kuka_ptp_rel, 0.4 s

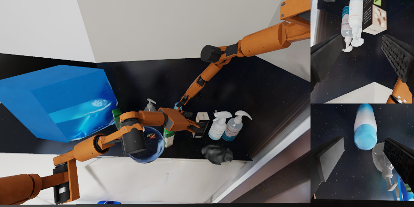R joints 18 102 -71 -57 5 -34 -48, 628 -142 147, 21 35 -91, -86 51 0, 57. L joints -119 -102 163 -109 -4 73 152, 446 -171 221, 42 -73 -54, 86 51 -3, 55. Torso joints 30. Base. Camera 57 2 701, 71 -1 -70, -1 -100 1

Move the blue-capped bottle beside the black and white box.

R: PTP_REL {A1 -3.65, A2 1.27, A3 -0.45, A4 2.41, A5 -0.89, A6 1.26, A7 1.82}
R: GRIP(56.3)
L: GRIP(56.4)
